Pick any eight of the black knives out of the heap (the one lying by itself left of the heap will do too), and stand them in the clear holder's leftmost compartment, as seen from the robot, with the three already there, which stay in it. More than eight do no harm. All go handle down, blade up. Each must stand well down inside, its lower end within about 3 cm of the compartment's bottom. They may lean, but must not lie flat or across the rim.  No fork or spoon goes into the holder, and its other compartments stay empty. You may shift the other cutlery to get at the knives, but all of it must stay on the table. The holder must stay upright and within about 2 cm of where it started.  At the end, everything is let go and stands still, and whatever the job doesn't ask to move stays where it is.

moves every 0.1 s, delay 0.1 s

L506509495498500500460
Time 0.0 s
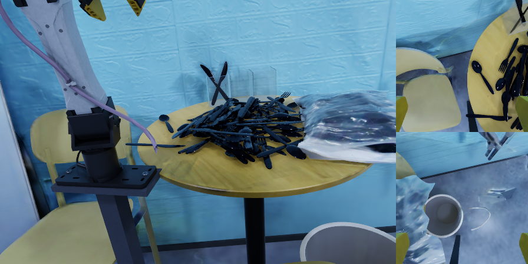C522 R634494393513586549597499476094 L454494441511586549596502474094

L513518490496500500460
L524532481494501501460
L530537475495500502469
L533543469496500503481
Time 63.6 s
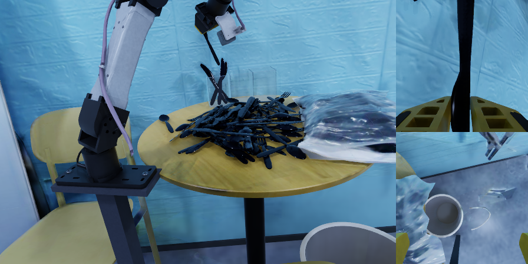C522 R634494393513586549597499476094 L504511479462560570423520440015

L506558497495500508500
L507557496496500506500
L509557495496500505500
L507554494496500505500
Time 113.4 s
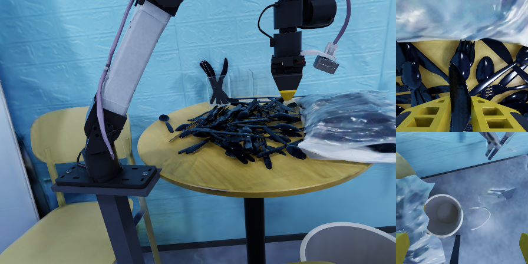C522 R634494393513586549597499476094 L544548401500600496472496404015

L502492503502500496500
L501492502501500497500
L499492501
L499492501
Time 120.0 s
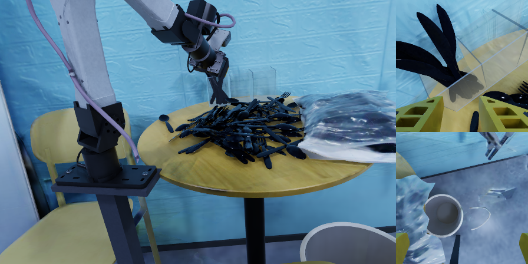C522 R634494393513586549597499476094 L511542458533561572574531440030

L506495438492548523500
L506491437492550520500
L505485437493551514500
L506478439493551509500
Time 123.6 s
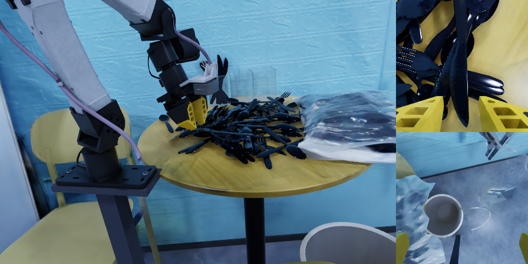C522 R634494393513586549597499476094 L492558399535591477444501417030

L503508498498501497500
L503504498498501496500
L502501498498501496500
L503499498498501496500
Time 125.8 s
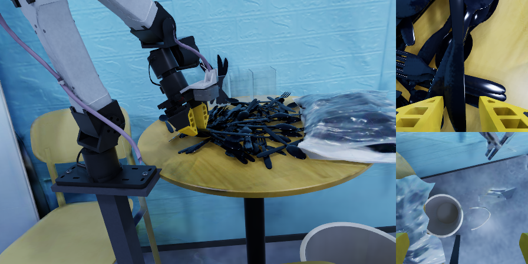C522 R634494393513586549597499476094 L492561398537589475444500417030

hold
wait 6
L501499501500500500495
L501499501500500500495
L501499501500500500494
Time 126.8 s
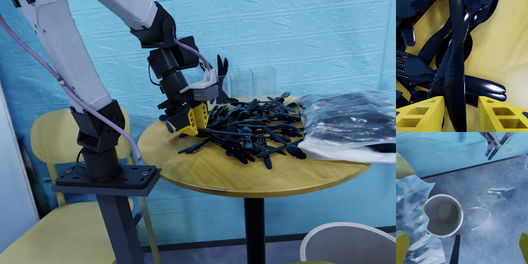C522 R634494393513586549597499476094 L492561398537589475444500417026

L501499501500500500494
L501499501500500500494
L501499501501500499494
L501499501500500499494
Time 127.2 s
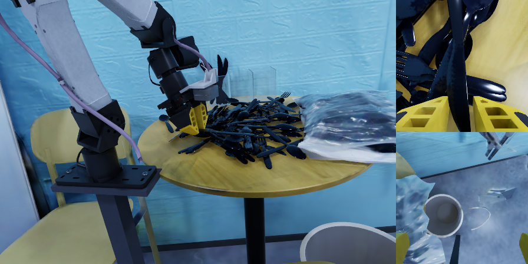C522 R634494393513586549597499476094 L492561398537589475444500417017

L501499501500500500494
L501499501500500500494
L501499501501500500495
L501499501501500500495
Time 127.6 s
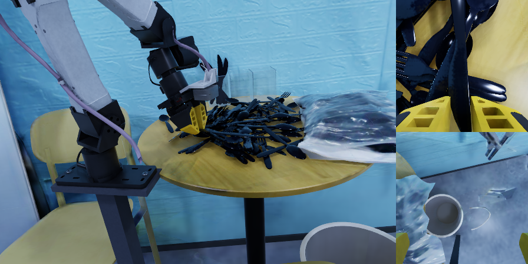C522 R634494393513586549597499476094 L492561398537589475444500417016

L501494501500500500507
L501488501
L502476502
L504466504503500498500
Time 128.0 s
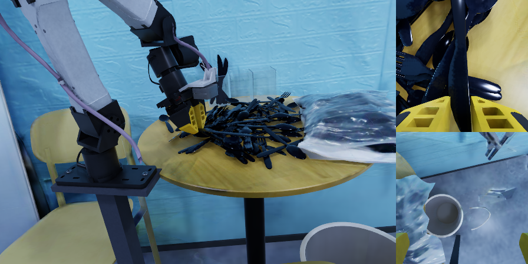C522 R634494393513586549597499476094 L492558397535589472444497417016

L505458506504500497500
L505455506504500497500
L505461506504500497500
L505466505504500497500
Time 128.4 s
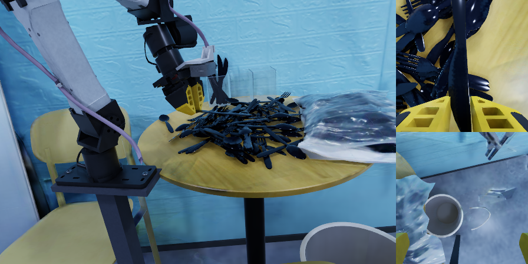C522 R634494393513586549597499476094 L492545398536589473444498417016

L503483504503500498500
L503496503503500498500
L502501502
hold
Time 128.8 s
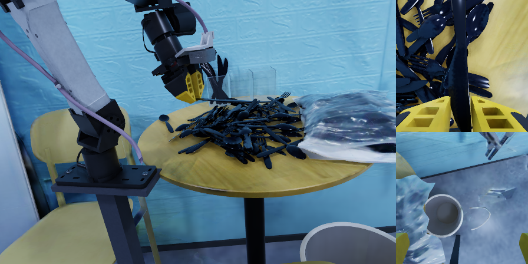C522 R634494393513586549597499476094 L493542398537589474444500417016

hold
hold
L500493507503500502500
L499486514506501505500
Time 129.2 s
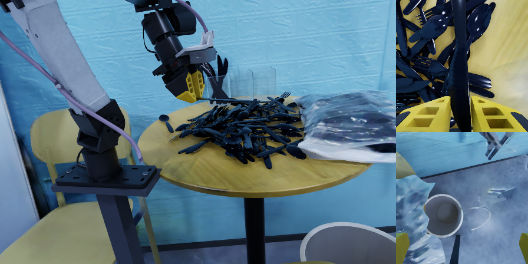C522 R634494393513586549597499476094 L493542399538589475444500417016

L500477538515503511500
L501475557522506517500
L500475571528507522500
L497475577531507525500
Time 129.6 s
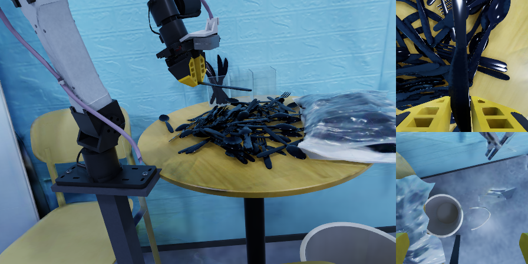C522 R634494393513586549597499476094 L495532416525597493440510421016

L496472579533507526500
L495470579534507528500
L495467579534506529500
L495464578534505530500
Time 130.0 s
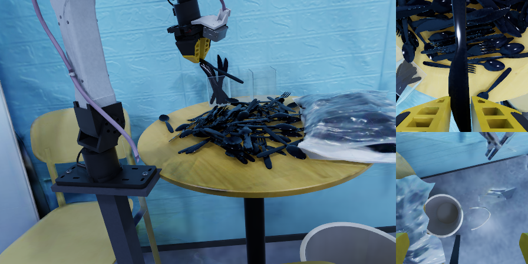C522 R634494393513586549597499476094 L498521440504597524432520430016

L494461577533503531500
L494460576533501532500
L494464571530500532500
L493468564528498532500
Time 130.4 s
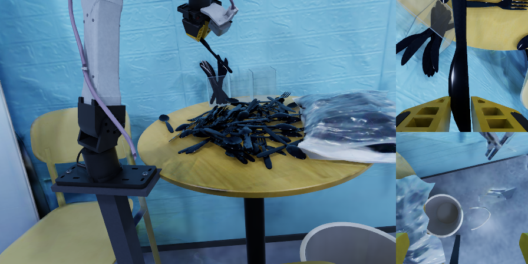C522 R634494393513586549597499476094 L499510463482584552425523438016

L493478553523497530500
L494484545519497528500
L496496533514497523500
L498505524511497519500
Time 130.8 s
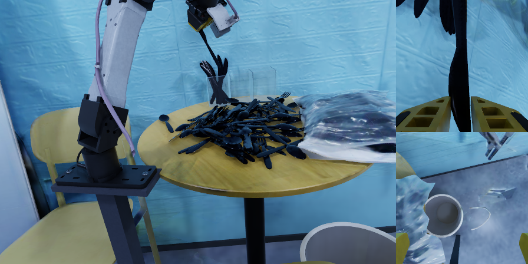C522 R634494393513586549597499476094 L499508475466570563422517440016

L502516514508498513500
L505526506506499510500
L506538499502499509500
L506538495502499507500
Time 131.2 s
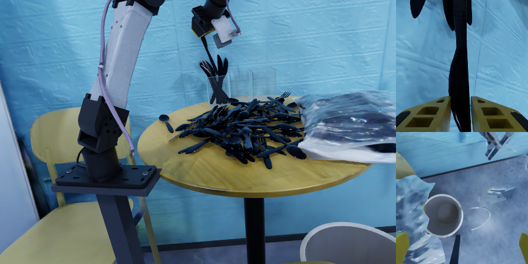C522 R634494393513586549597499476094 L502518478461564566421514440016

L506532496503498505500
L505530495503498505500
L504525497504498504500
L503526497503498505500
